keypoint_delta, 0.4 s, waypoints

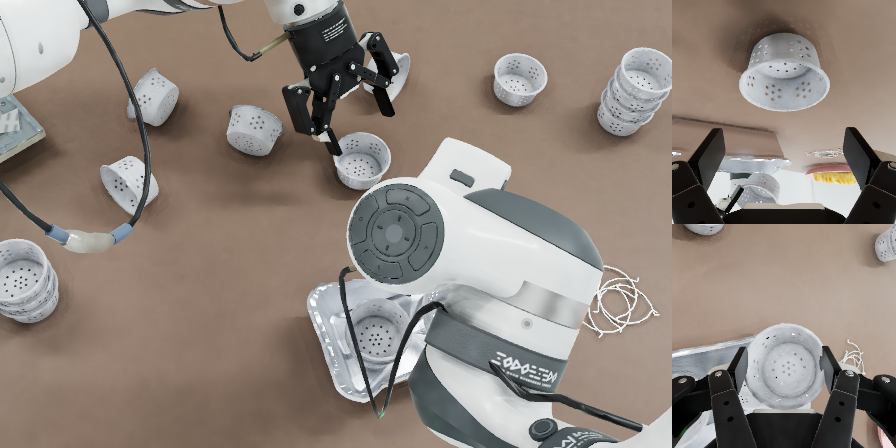R 187 750 389, 33 84 42, 89 -43 16, 68. L 88 788 557, 43 77 -47, 73 0 68, 88. Camera 867, 6 88 48, 100 -7 0

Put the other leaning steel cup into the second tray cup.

R497515460550467532478497508 L499501501502498498502498498
